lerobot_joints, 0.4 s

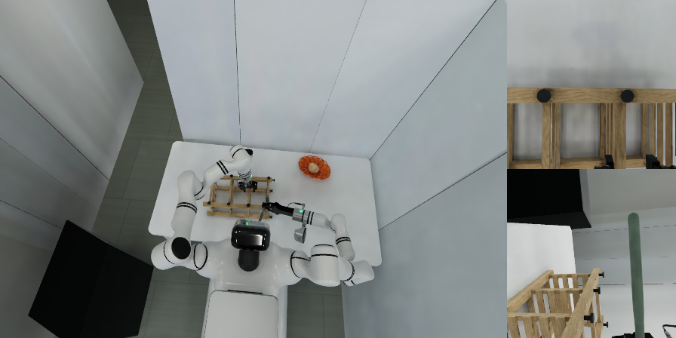R joints 0 98 -105 -83 -59 -65 -11, 284 -53 232, 25 95 -19, 6 18 98, 12. L joints -80 -103 112 54 113 93 -235, 380 24 186, 1 -11 -99, 2 -99 11, 40. Camera -153 -9 1412, 47 1 -88, 6 -100 2
{"right_j1.pos": -0.3, "right_j2.pos": 98.2, "right_j3.pos": -104.9, "right_j4.pos": -83.1, "right_j5.pos": -58.6, "right_j6.pos": -65.2, "right_j7.pos": -10.5, "right_grip.pos": 19, "left_j1.pos": -80.0, "left_j2.pos": -103.2, "left_j3.pos": 112.3, "left_j4.pos": 54.3, "left_j5.pos": 113.3, "left_j6.pos": 92.9, "left_j7.pos": -234.7, "left_grip.pos": 63}

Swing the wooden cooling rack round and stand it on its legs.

{"right_j1.pos": -1.8, "right_j2.pos": 97.7, "right_j3.pos": -105.2, "right_j4.pos": -84.7, "right_j5.pos": -59.3, "right_j6.pos": -64.9, "right_j7.pos": -10.3, "right_grip.pos": 0, "left_j1.pos": -85.7, "left_j2.pos": -106.2, "left_j3.pos": 114.0, "left_j4.pos": 45.7, "left_j5.pos": 114.2, "left_j6.pos": 93.2, "left_j7.pos": -232.6, "left_grip.pos": 64}
